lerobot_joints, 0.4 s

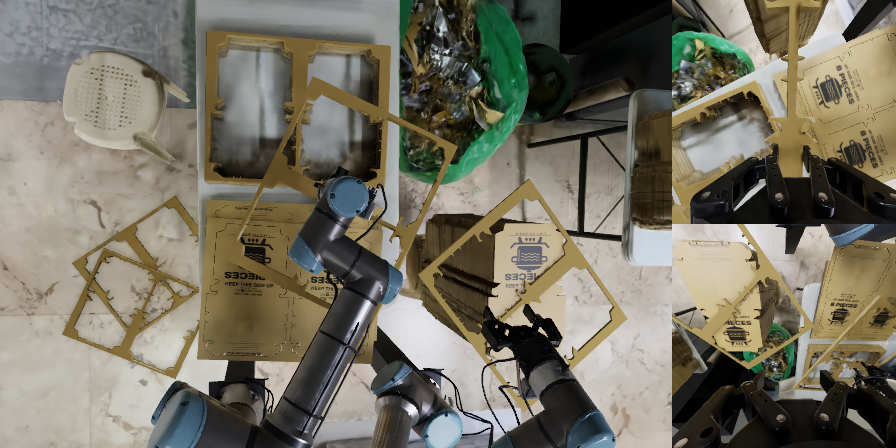R joints 46 -128 110 -94 -69 -41, 374 -318 1181, 50 1 -87, -1 100 1, 88. L joints 58 -68 81 -104 -89 -96, 618 41 960, 2 0 -100, -90 44 -1, 40. Camera 604 196 2089, -5 -16 -99, 0 -99 16
{"right_j1.pos": 45.6, "right_j2.pos": -127.6, "right_j3.pos": 109.7, "right_j4.pos": -94.2, "right_j5.pos": -69.1, "right_j6.pos": -40.8, "right_grip.pos": 100, "left_j1.pos": 57.7, "left_j2.pos": -68.1, "left_j3.pos": 81.1, "left_j4.pos": -103.8, "left_j5.pos": -89.5, "left_j6.pos": -96.2, "left_grip.pos": 46}

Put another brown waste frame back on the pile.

{"right_j1.pos": 45.6, "right_j2.pos": -127.6, "right_j3.pos": 109.7, "right_j4.pos": -94.2, "right_j5.pos": -69.1, "right_j6.pos": -40.8, "right_grip.pos": 100, "left_j1.pos": 62.7, "left_j2.pos": -52.4, "left_j3.pos": 62.5, "left_j4.pos": -104.7, "left_j5.pos": -88.4, "left_j6.pos": -62.5, "left_grip.pos": 0}
